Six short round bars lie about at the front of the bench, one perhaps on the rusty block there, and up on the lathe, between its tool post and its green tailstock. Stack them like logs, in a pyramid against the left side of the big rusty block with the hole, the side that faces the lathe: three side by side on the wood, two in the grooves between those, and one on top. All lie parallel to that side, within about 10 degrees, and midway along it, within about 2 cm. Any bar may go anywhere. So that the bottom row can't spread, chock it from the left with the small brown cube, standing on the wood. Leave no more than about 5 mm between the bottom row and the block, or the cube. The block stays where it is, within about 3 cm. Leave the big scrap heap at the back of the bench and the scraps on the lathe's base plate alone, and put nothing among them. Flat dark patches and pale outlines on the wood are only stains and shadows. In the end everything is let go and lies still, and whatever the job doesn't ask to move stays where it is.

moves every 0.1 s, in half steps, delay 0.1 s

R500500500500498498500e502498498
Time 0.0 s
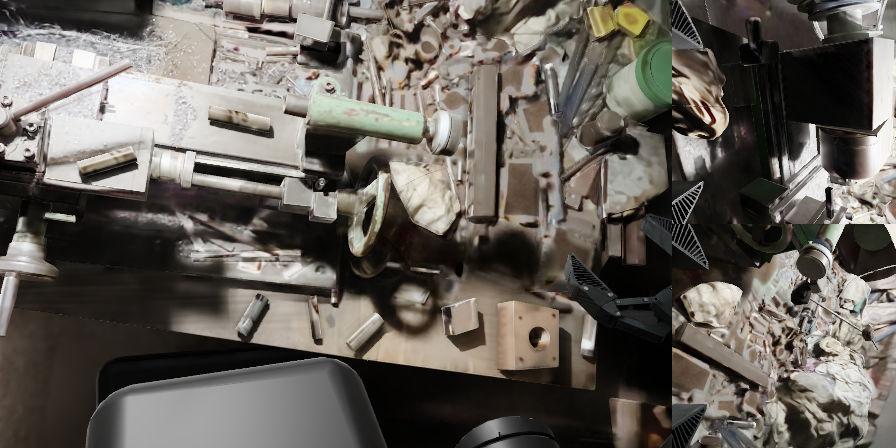C575 R608657281466558574590498543108e600665175 L393658270529559576594499465108e406654158

R502504502498496494500e508492495
R504508506497490488500e515482491
R505514508495484482500e523472486
R505522508492480477500e529462484
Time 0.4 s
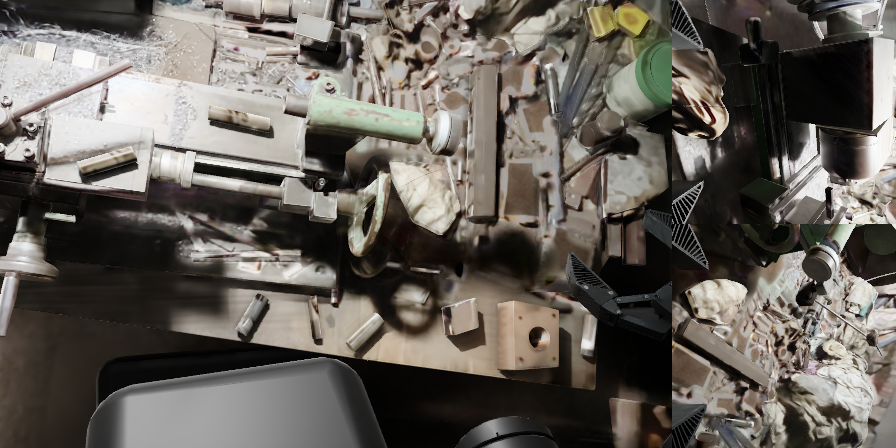C575 R608658282466561572588493548108e602662174 L393658270529559576594499465108e406654158

R503528510490474473500e535454483
R499536508488468471500e537448485
R494546506488464469500e539442487
R486556501486460471500e539438489
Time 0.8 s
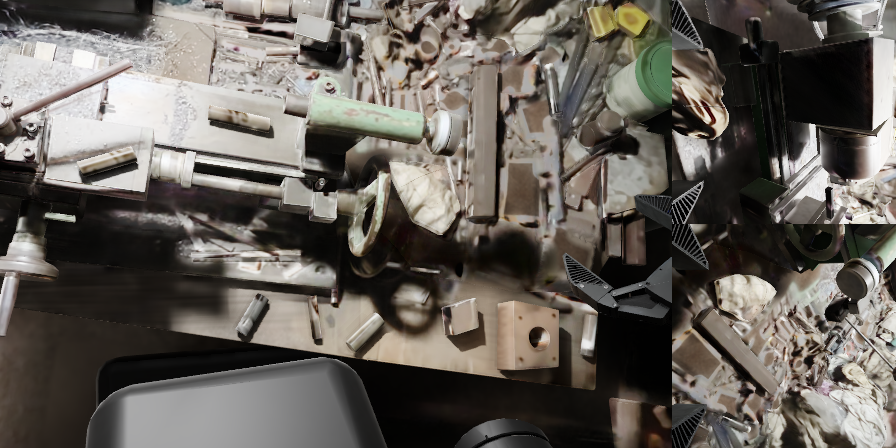C575 R608663284466571562574479564108e609653171 L393658270529559576594499465108e406654158

R482566495484456471500e542434497
R477572488482452473500e542432503
R472580476480448475500e541432509
R469584464478448480500e539434513
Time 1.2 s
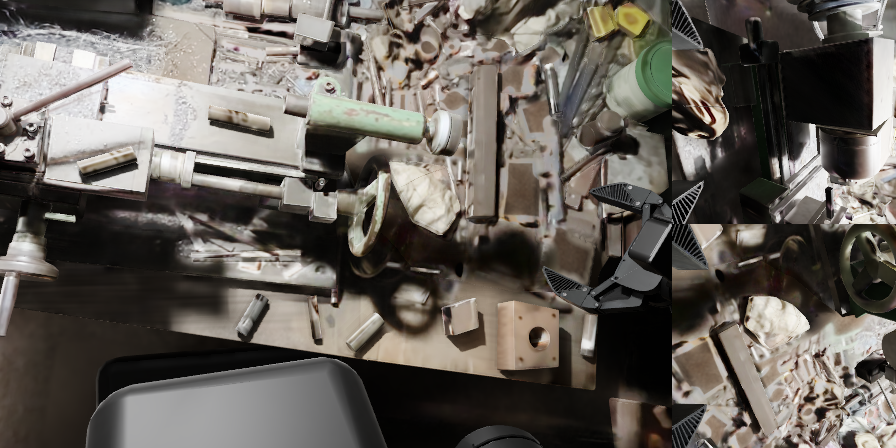C575 R604675283465583543543474586108e617641171 L393658270529559576594499465108e406654158

R467588454479448484500e536438519
R466586444479448488500e532444522
R467582434477450492500e528450526
R469574430479454494500e524456526
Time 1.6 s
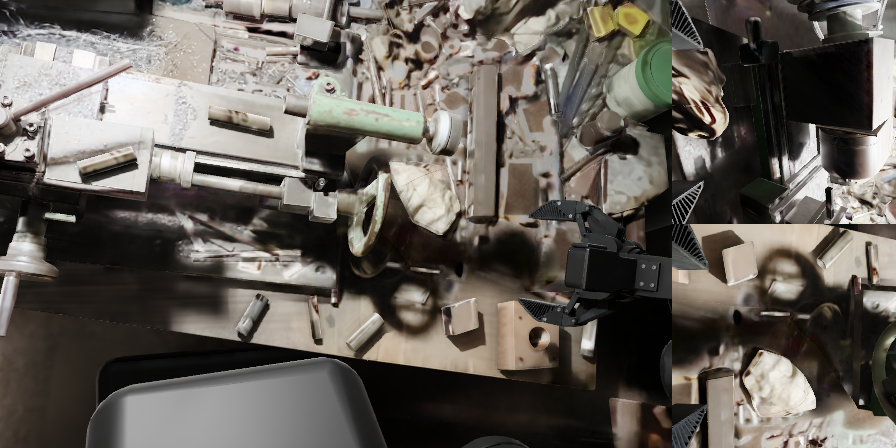C575 R597691274463591518505483598108e624629175 L393658270529559576594499465108e406654158

R473566428482458495500e520462525
R477556432482464499500e518470523
R483544439484470501500e514476521
R488530453488478501500e509482515
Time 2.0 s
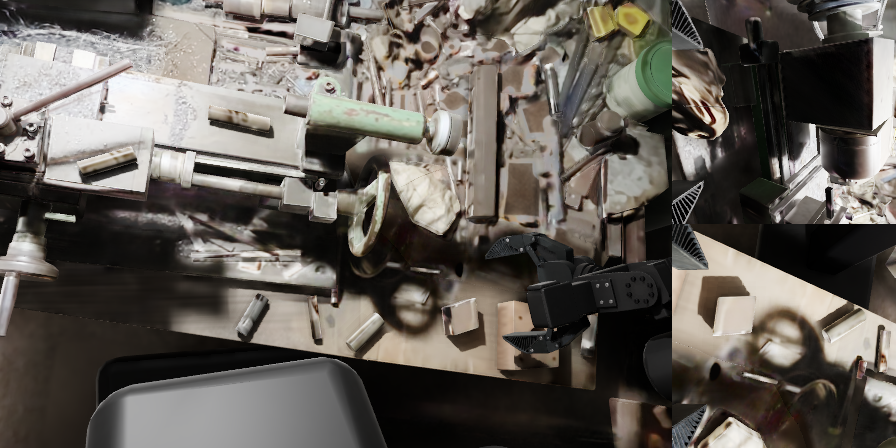C575 R592703261463593496477495597108e628623179 L393658270529559576594499465108e406654158

R494518470492488501500e505490508
R497508488e502496504
R500504496
hold
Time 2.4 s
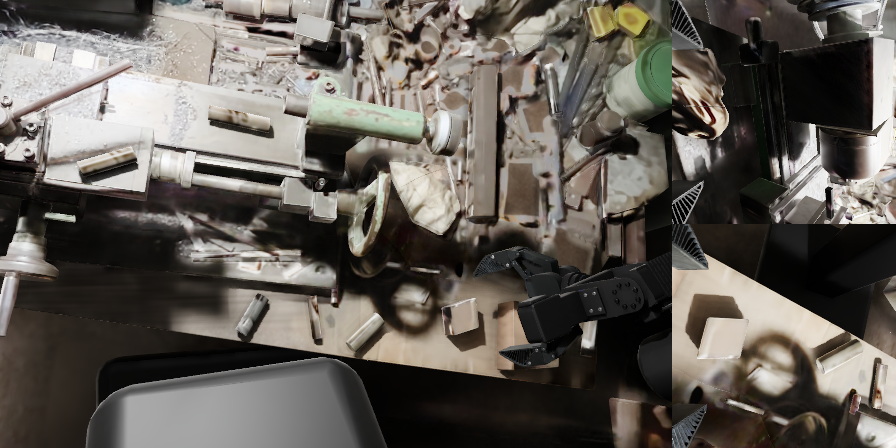C575 R591706256463592490470499595108e629621181 L393658270529559576594499465108e406654158

hold
hold
R496512496500500500460
R491522493500502500460
R489526489500502500460
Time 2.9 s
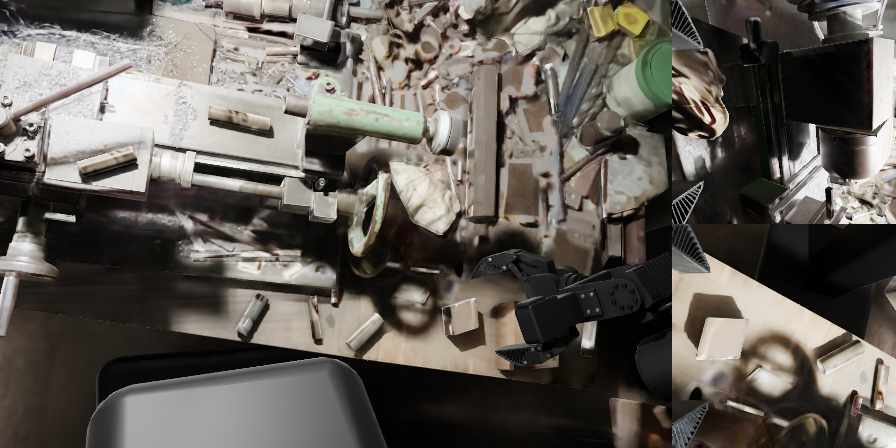C575 R590707256464593490470499595096e629621181 L393658270529559576594499465108e406654158

R489522491500500500474
R487524493500500500490
R488526495
R490522495
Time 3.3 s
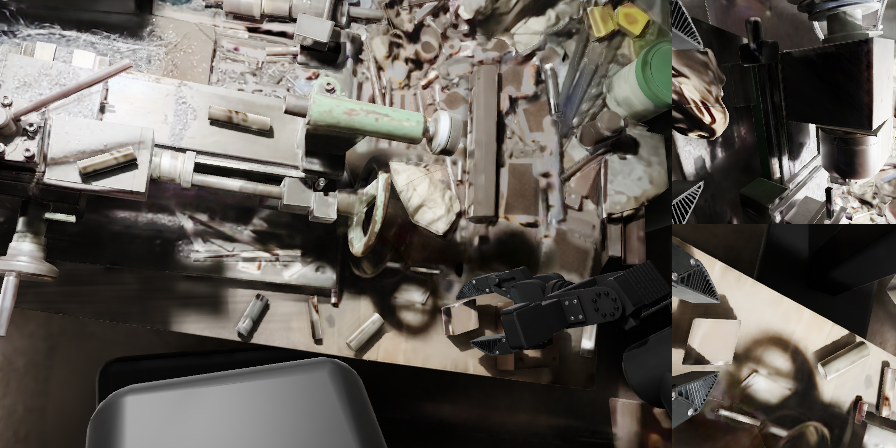C575 R588712255464593491470498595063e629621182 L393658270529559576594499465108e406654158

R494516496
R496512498
R498506498498500500460
R500502500498500500460
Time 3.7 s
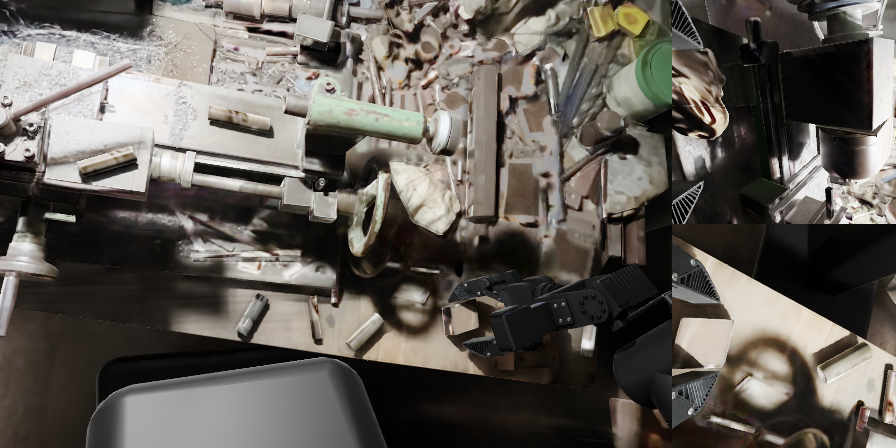C575 R587715254464593490470498595058e629621183 L393658270529559576594499465108e406654158

R500500500500500500460
R500500500500502500460
R500500500500502500460
R500500500500500500460
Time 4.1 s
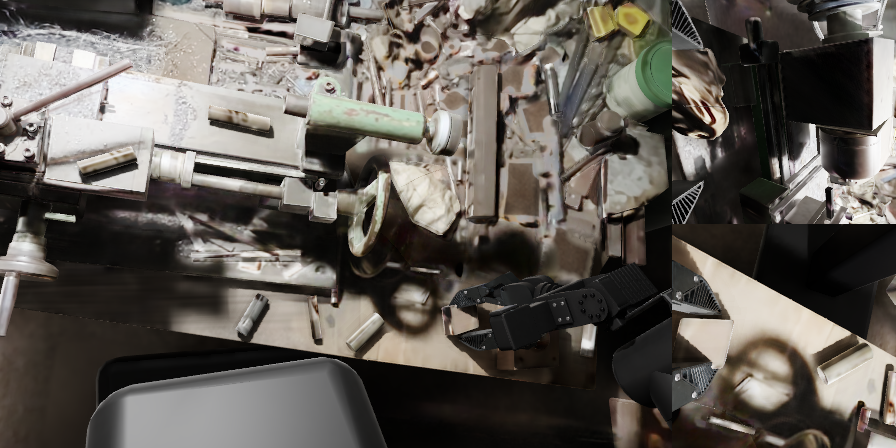C575 R587715254464593490470499595042e629621183 L393658270529559576594499465108e406654158

R494488500
R488474501
R484474505502502500490
R486484507502504500490
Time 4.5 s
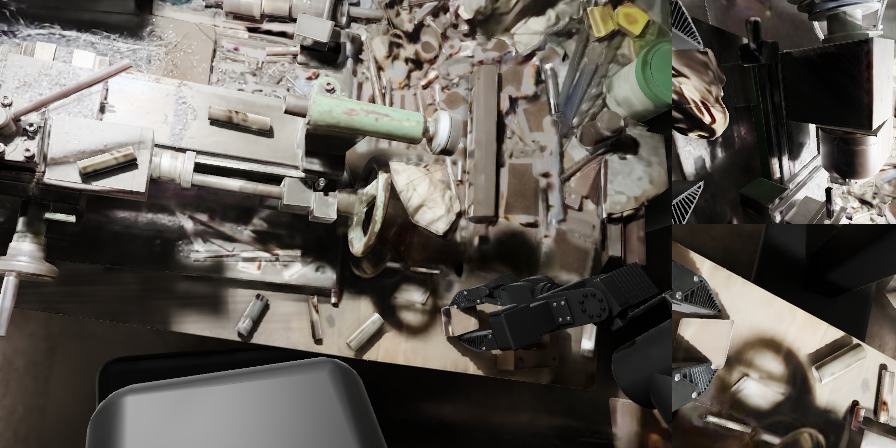C575 R586713254464593489471500596042e629621182 L393658270529559576594499465108e406654158

R488490503
R488492503500504502490
R488492503
R488492503500504502490
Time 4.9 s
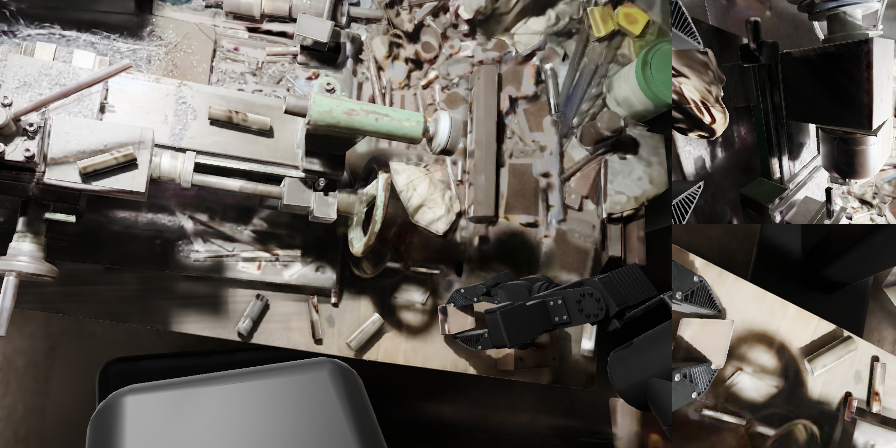C575 R584712254464593490473500596042e629621181 L393658270529559576594499465108e406654158

R488492503
R490492505
R490492505502502500490
R492492503
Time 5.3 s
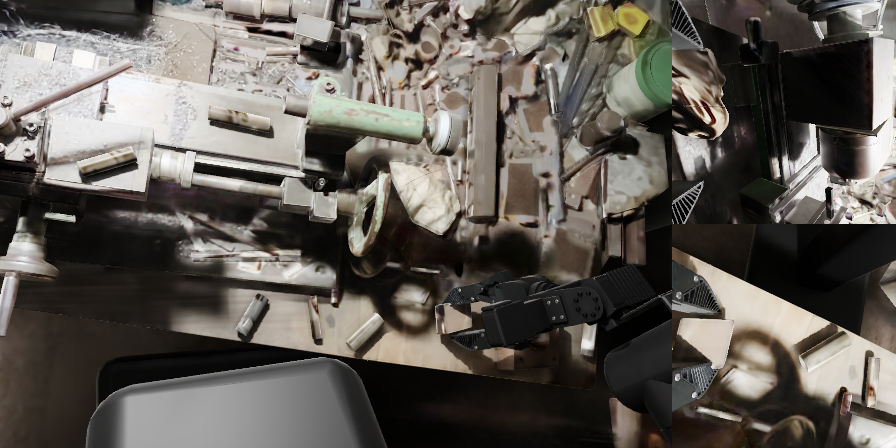C575 R582711254463593491475500597042e628621181 L393658270529559576594499465108e406654158

R492494503
R494494504502502500490
R494494504
R494494502
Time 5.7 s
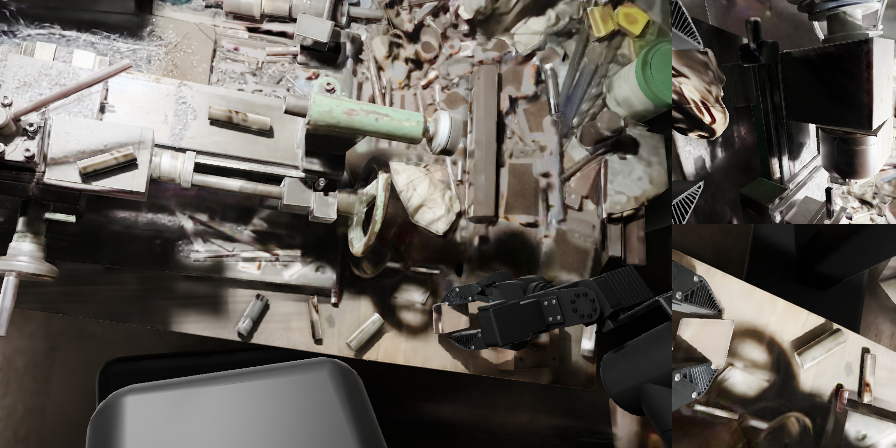C575 R581710254463593492476499597042e628621180 L393658270529559576594499465108e406654158

R494494504500502500490
R494494504
R492494505
R492494503502502502490
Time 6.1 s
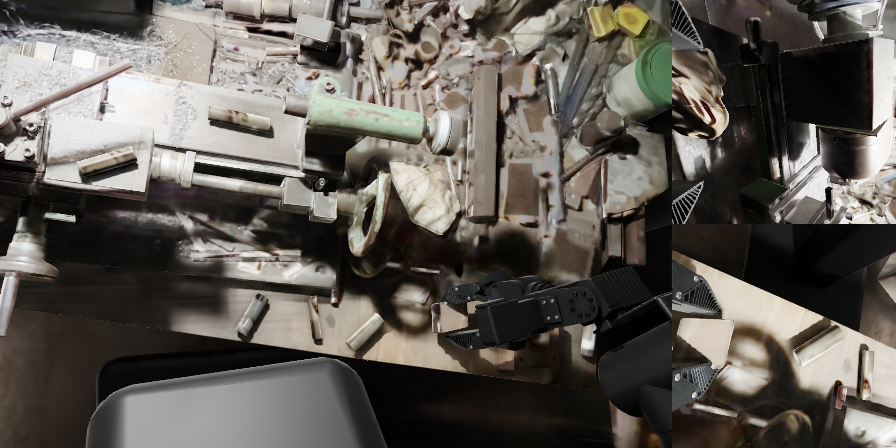C575 R581710255464593492478500597042e628621180 L393658270529559576594499465108e406654158

R492494503
R494494502
R494494502
R496496502
